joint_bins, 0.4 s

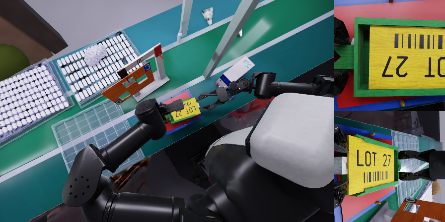R joints 16 -64 23 -125 -29 3 32, 285 -74 156, 22 88 -42, 97 -24 0, 45. L joints -95 53 -113 -130 35 55 -39, 335 136 132, -5 -19 -98, -97 24 0, 38. Camera 227 192 927, 16 -10 -98, -53 -85 0

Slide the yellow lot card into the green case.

121 135 133 126 131 136 128 126 128 128 128 128 128 128 128 0
